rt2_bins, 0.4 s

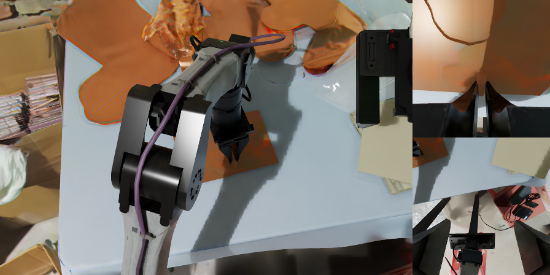R 272 -197 315, 46 -1 -89, -2 -100 0, 87. L 379 13 17, -4 1 -100, 33 -95 -2, 8. Camera 2 6 721, 51 8 -86, 4 -100 -7

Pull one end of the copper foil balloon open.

0 128 128 128 128 128 128 0 128 115 206 113 114 153 255
